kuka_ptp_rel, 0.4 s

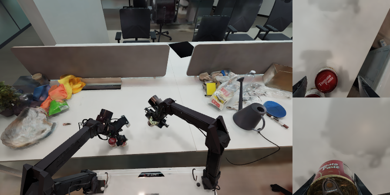R joints 39 107 87 -52 -3 78, 322 -26 102, 17 24 -95, -59 -75 -30, 52. L joints -19 70 48 -45 24 34, 232 149 117, 18 -51 -84, -85 -50 13, 69. Camera -98 33 835, 65 -3 -76, -3 -100 1

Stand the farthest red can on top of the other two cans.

R: PTP_REL {A1 -3.74, A2 -20.72, A3 -30.65, A4 35.84, A5 -20.06, A6 13.83}
R: GRIP(10.9)
L: PTP_REL {A1 4.96, A2 -4.10, A3 -15.22, A4 33.16, A5 24.37, A6 -20.79}
L: GRIP(70.3)
